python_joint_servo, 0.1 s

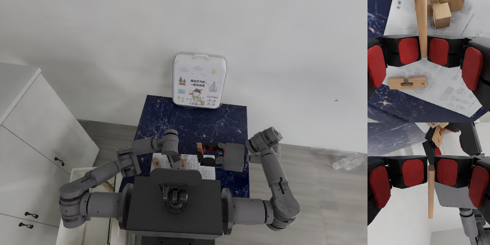R joints -13 94 43 73 -60 -121 -144, 389 -90 136, 16 97 -17, -94 20 28, 1. L joints -136 -115 161 -82 -38 116 -22, 345 53 21, 4 2 -100, -93 -37 -4, 2. Camera -156 -29 1333, 54 2 -84, 4 -100 1
right.servo_j([-0.223, 1.634, 0.742, 1.271, -1.047, -2.111, -2.511])
right.gripper.move(0.001)
left.servo_j([-2.378, -2.008, 2.813, -1.440, -0.665, 2.025, -0.390])
left.gripper.move(0.002)

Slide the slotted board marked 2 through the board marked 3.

right.gripper.move(0.000)
left.servo_j([-2.390, -1.986, 2.791, -1.484, -0.681, 2.062, -0.393])
left.gripper.move(0.000)
